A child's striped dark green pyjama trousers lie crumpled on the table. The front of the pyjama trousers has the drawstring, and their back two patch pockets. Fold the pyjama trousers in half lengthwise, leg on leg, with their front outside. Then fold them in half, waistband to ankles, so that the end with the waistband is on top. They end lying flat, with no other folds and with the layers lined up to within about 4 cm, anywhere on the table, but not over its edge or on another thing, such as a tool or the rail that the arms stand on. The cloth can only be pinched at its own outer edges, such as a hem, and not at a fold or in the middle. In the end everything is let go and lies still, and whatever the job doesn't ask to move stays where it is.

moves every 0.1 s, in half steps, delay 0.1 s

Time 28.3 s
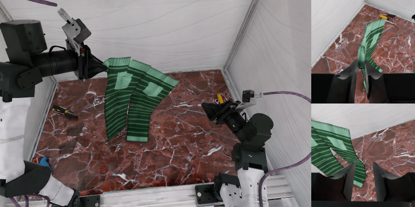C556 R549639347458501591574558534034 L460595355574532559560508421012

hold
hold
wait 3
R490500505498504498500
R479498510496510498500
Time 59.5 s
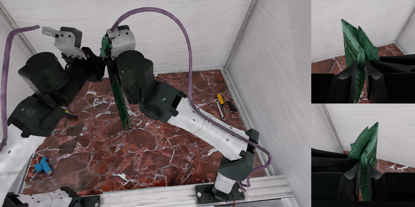C556 R465593359454498589588510546012 L459592359531500595594488469012

R558508509504500506490 L552506500506498496490
R563508511503500508490 L556508504506496496490
R563512511504500506490 L560512505506496496490
R561518511502498506490 L562516505506496496490
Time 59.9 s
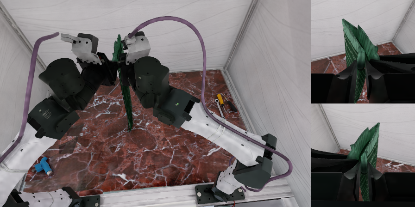C556 R476596359455497589589510545012 L469597358533500594594488467012

R559522509 L562516505506496496490
R559526511 L562514505506494496490
R559528509 L562516505506494496490
R559528509 L562518505506494498490
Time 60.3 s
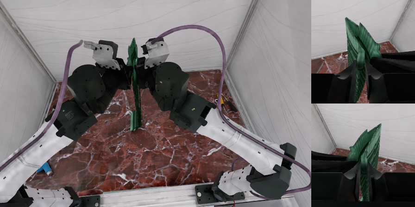C556 R486600359456497590589511544012 L479601359533500594594488467012

R558530509 L562522503506496498490
R556534508 L562522503506496498490
R556538508 L564524503506496498490
R556542508 L566524503506496496490
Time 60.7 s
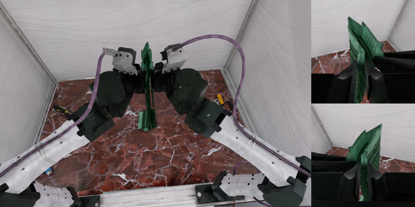C556 R499606360456496590589511544012 L491608359532500595594489468012

R556542508 L568524501506496496490
R559540509500494502490 L570522502504496496490
R559536509502494502490 L572518500504496498490
R561532509502494502490 L574510502504496496490
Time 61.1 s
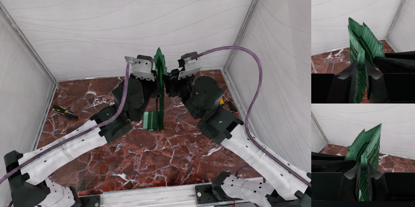C556 R511613360457496590590512543012 L503616360532501595594490468012

R562528507500492502490 L576494500506498494490
R562526507500492502490 L576476500509498491490
R562526507500490502490 L574470498511498491490
R560536505500490502490 L574476498509498491490
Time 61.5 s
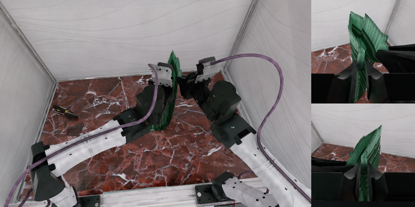C556 R525617361458495591590512542012 L516622361532501595594491468012

R556540506498490502490 L572486498509498493490
R552546506498488502490 L570494500506496494490
R548546506498488502490 L566498499506496494490
R546552506500488502490 L564502497506498494490
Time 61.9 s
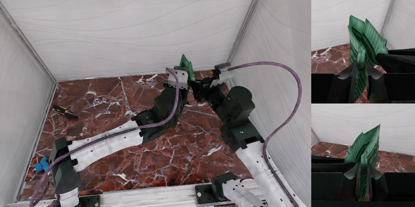C556 R535622361459495591590512541012 L526625361532500595594491468012

R544552503500488502490 L560504497507498492490
R542550503500488502490 L558506497507498492490
R542546503500488502490 L558504497507498492490
R538540505502488502490 L554502496507500492490
